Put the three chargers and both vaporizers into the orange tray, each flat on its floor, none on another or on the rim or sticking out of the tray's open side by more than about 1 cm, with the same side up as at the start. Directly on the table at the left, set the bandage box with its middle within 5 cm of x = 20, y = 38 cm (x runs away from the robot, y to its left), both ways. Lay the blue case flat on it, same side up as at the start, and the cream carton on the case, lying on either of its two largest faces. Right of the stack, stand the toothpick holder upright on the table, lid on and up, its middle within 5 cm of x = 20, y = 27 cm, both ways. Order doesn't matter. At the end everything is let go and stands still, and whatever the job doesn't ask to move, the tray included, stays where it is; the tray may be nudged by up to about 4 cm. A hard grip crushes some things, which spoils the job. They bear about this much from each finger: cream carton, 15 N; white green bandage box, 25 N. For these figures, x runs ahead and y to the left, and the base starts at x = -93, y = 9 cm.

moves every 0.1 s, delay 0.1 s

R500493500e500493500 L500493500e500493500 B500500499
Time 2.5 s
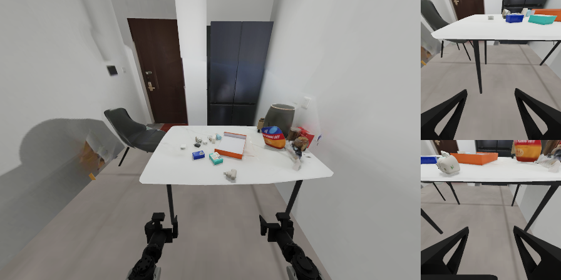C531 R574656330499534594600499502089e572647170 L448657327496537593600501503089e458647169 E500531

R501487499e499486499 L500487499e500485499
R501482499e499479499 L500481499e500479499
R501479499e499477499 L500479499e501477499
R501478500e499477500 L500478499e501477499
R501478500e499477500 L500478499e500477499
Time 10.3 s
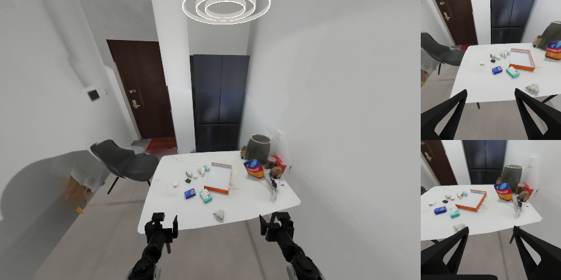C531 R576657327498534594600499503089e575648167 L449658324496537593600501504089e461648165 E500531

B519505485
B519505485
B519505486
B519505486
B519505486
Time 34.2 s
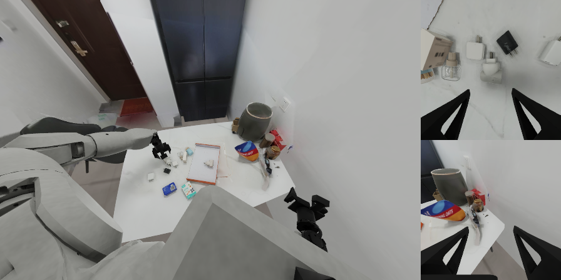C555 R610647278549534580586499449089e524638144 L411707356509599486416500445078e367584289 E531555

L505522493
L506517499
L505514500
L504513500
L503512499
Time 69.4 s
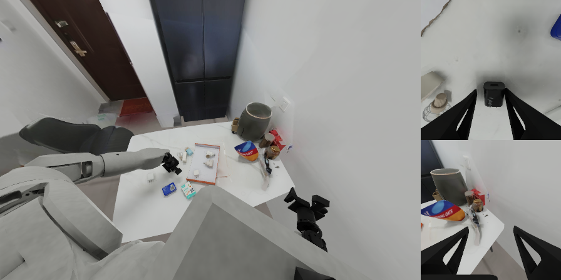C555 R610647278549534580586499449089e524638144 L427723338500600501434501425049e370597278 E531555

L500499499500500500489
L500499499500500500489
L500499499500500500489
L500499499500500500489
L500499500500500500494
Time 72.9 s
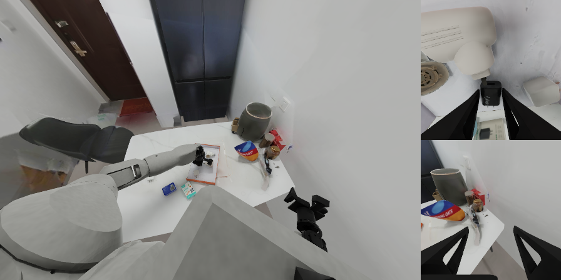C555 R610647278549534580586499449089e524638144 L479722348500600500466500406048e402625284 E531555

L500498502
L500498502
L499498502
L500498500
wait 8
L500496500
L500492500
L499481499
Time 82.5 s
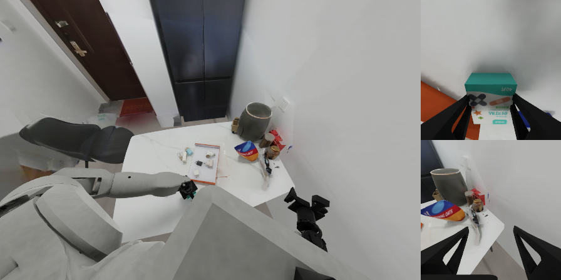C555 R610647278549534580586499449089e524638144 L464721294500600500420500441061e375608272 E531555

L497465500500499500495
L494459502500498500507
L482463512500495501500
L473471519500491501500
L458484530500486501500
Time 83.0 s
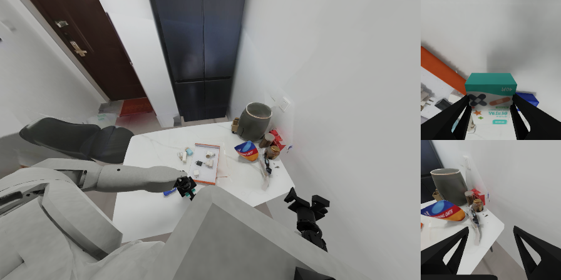C555 R610647278549534580586499449089e524638144 L462705296502600500423501436061e369597276 E531555

L448494535500483502500
L441500537500481503500
L440501537499480503500
L440501537499480502500
L440501538499481502500
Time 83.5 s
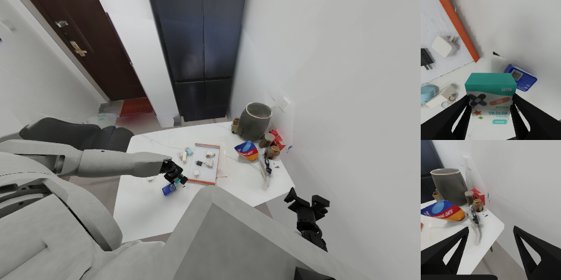C555 R610647278549534580586499449089e524638144 L437702318503600500452502412061e361577282 E531555

L440501537499481503500
L441501538499481503500
L443501539500481502500
L443500540500481501500
L443500540500480501500
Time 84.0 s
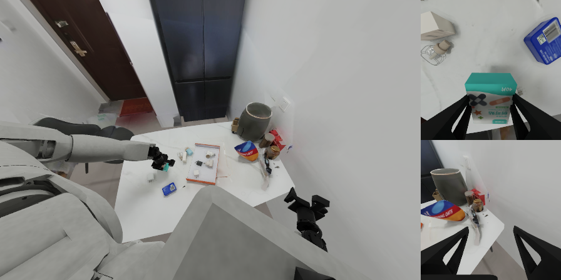C555 R610647278549534580586499449089e524638144 L410702338502600500485500401061e360567286 E531555

L443500541500480502500
L450505537500482501500
L460509533500484500500
L477516524501488499500
L490514514501494499500
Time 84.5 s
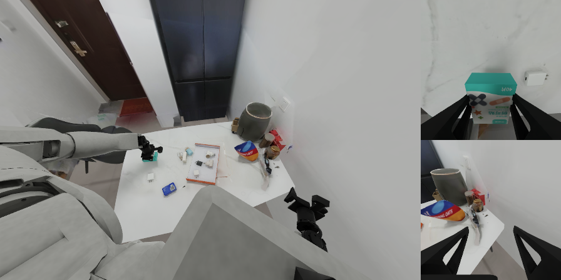C555 R609647278549534580586499449089e524638144 L386705355498600500512500401061e360571285 E531555

L496518510500495498500
L498513507500497499500
L498518510
L502527505
L506524505
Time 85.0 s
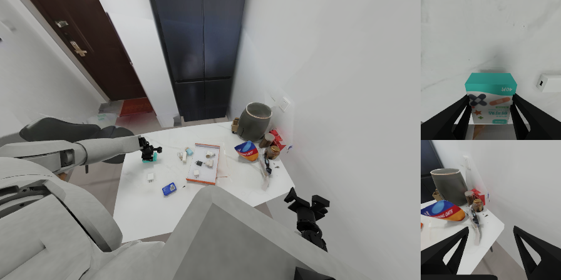C555 R609647278549534580586499449089e524638144 L383714357498600500517500402061e363584281 E531555

L507519501
L503510501
L501503503
L500499503501500499529
L500499501501500500529
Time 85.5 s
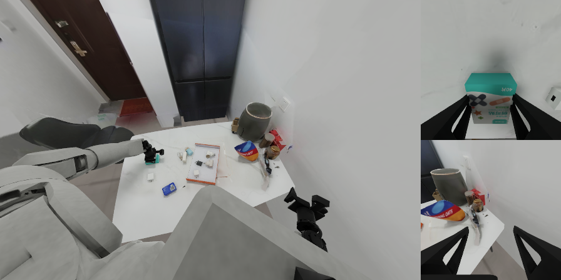C555 R609647278549534580586499449089e524638144 L384722357500600499518499402066e368593279 E531555

L499499500500500500518
hold
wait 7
L501496500
L501492500
L500480500
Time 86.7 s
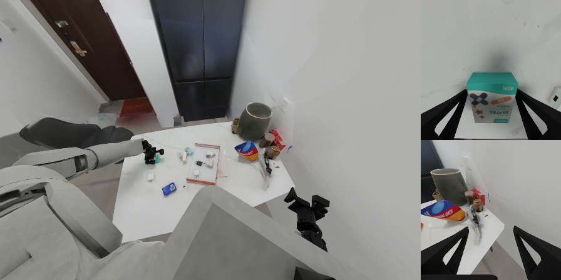C555 R609647278549534580586499449089e524638144 L384722358500600500518500402089e367592280 E531555

L499470499
L496466497500503501495
L495475496500504501495
L496479493499504501494
L500482494499504500494
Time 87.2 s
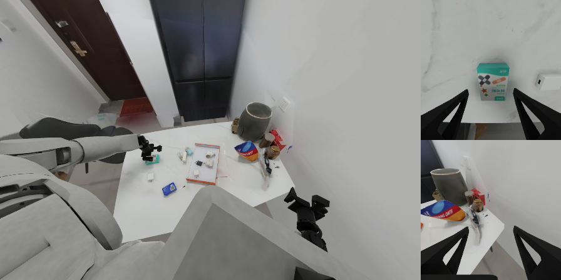C555 R609647278549534580586499449089e524638144 L384709358500600501516501401084e362579282 E531555

L501484486499512498494
L499483485500519496494
L499488479499526495494
L499493474498532494494e503456525
L500497471497535494494e505464524
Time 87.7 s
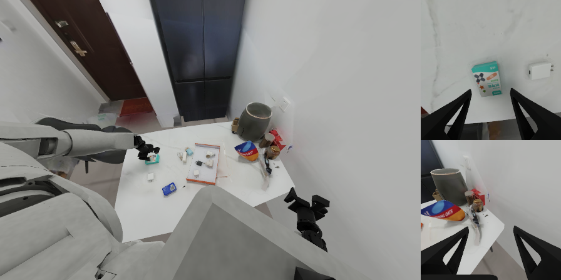C555 R609647278549534580586499449089e524638144 L385703353507600500491501400072e360566287 E531555

L499497473497534495494e505474518
L504494485498530494500
L507494486497528494500
L503498479496528495500
L502499479496528495500
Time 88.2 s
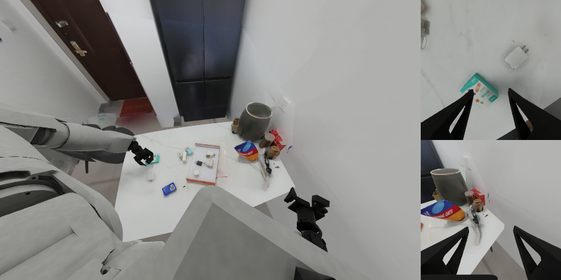C555 R609647278549534580586499449089e524638144 L386703341515598488434500425065e361557293 E531555

L501499477494528496500
L503499477494528496500
L505501479495526496500
L506502481495525497500
L506506484496519498500
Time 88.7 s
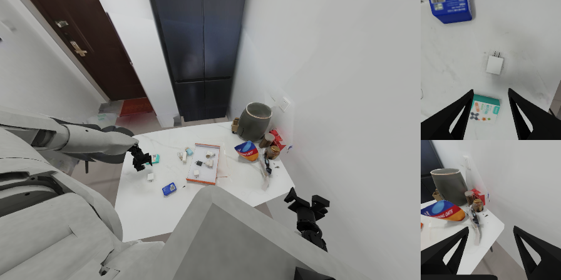C555 R609647278549534580586499449089e524638144 L385703331509596472407498463065e361559292 E531555

L507509487497513497500
L507509491498506498500e500512495
L505508495e502507499
L505503502
L506498512
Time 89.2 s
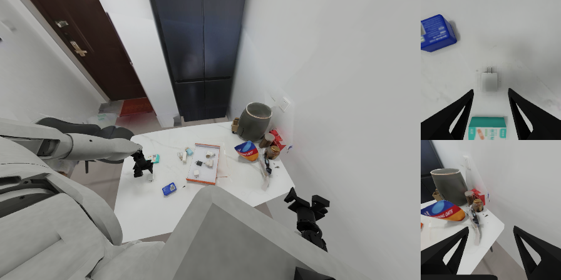C555 R609647278549534580586499449089e524638144 L387708321506593464402499479065e360565288 E531555

L503496509
L500498502
hold
hold
hold
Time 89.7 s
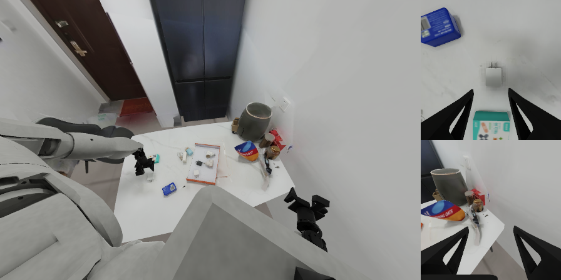C555 R609647278549534580586499449089e524638144 L388708325507594466402500479065e360566287 E531555

L499502499
L498505498
L497514495
L499522490500499498500
L502525487
L503524487
L505519492
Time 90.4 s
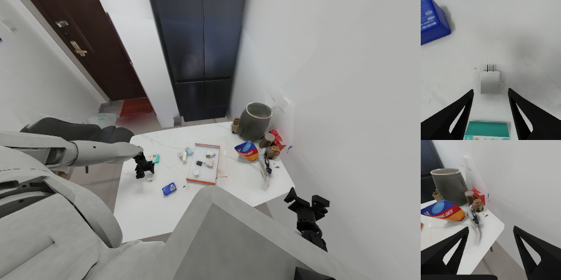C555 R609647278549534580586499449089e524638144 L386716322508594467402501478065e360574283 E531555

L505515496e505512499
L504509498e504505503
L502503505
L502498510
L502498505
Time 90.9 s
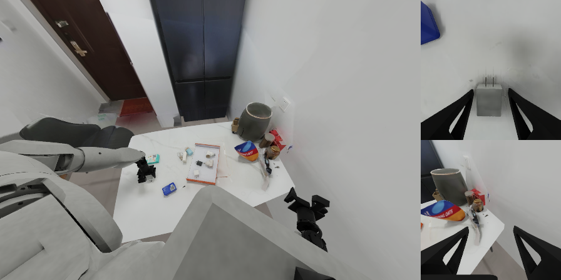C555 R609647278549534580586499449089e524638144 L388723318508594466402501478065e362581281 E531555

hold
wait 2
L500499501500500501494
L500499501500500501494
L501499501501500500489
L500498501500500500489
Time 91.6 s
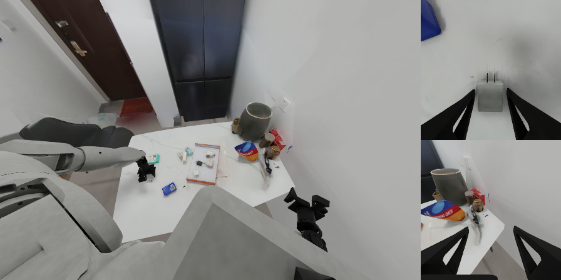C555 R609647278549534580586499449089e524638144 L388723319508594467402500478057e362581281 E531555

L499498499500500500489
L500499499500500500489
L499499499500500500489
L500499500500500500489
L500498500500500500494
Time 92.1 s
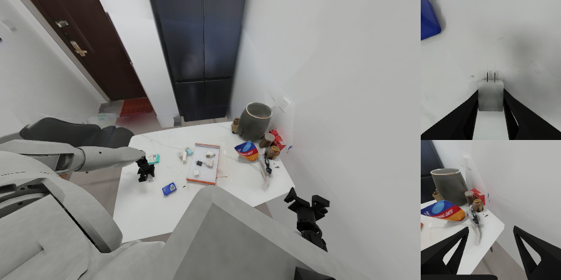C555 R609647278549534580586499449089e524638144 L388723320508594467402501478042e362581281 E531555

L501498500500500500494
L500496500500500500494
L500494500500500500505
L498484501
L499474501
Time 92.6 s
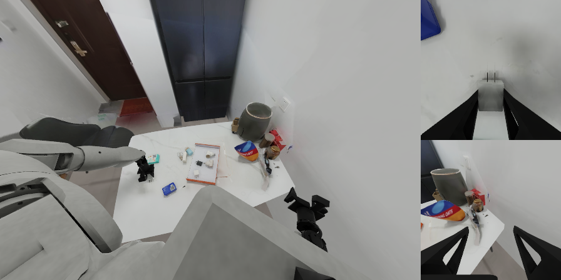C555 R609647278549534580586499449089e524638144 L388722319508594467403501478041e362578282 E531555

L502464502
L506460503500499501500
L522466502500496501500
L534474502500493501500
L552486500500490499500
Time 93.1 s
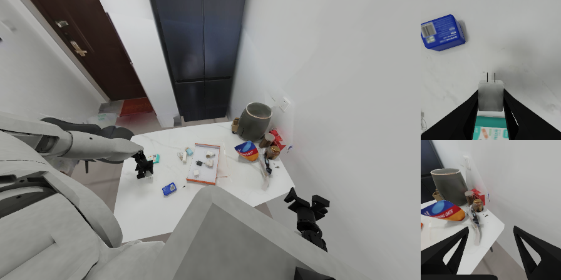C555 R609647278549534580586499449089e524638144 L393706320508594468404499473042e360563290 E531555

L564494499500487499500
L571498502501486499500
L575499501500486497500
L574499501500486497500
L574498503501485498500
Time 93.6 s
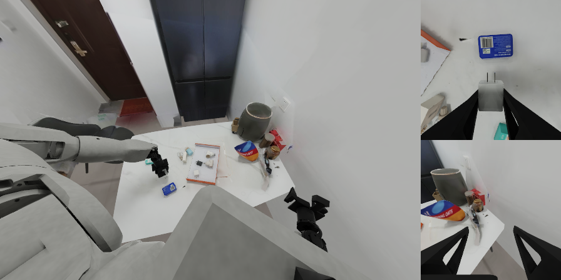C555 R610647278549534580586499449089e524638144 L423705321514595471413498451042e362573287 E531555

L575497503501486498500
L575497503500486497500
L576497504500486497500
L575497503500486498500
L576497502500486498500
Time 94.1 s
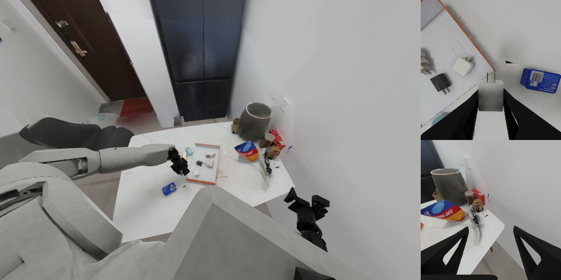C555 R610647278549534580586499449089e524638144 L456705323521595476428499430042e370596281 E531555

L576496502501486497500
L570499503501487498500
L565502502500488498500
L550512502500491498500
L535521502500494499500
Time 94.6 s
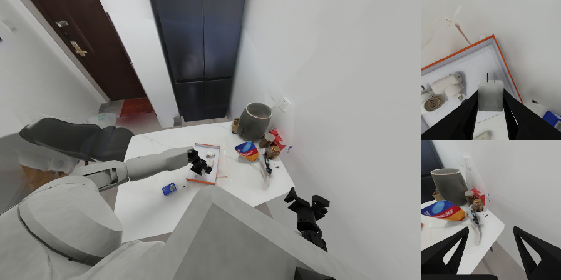C555 R610647278549534580586499449089e524638144 L489706324528594483446501416042e387617278 E531555

L517528501499497500500
L507530502
L502524501
L502516501
L502508501
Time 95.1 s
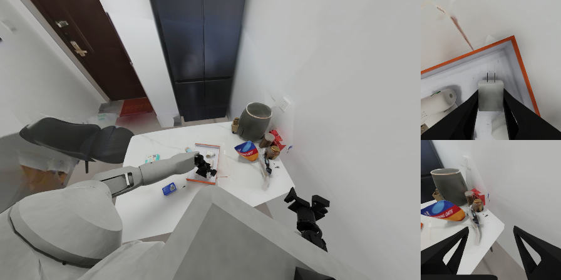C555 R610647278549534580586499449089e524638144 L493721323528595482450499414042e397626275 E531555

L503502502
L503500502501500499519
L502499501501500499519
L500499500500500500513
hold
